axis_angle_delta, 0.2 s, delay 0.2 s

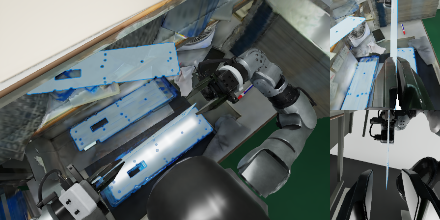R 186 -115 364, 0 100 7, -97 2 -25, 31. L 193 84 316, 10 -96 -28, -97 -3 -24, 2. Camera 118 19 718, 26 -20 -94, -62 -79 0

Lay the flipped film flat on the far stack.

right position: 0.1 -0.9 0.3; rotation: 0.32 0.27 -0.91 1.6; gripper: 3.1
left position: 0.0 0.0 0.0; gripper: 0.0
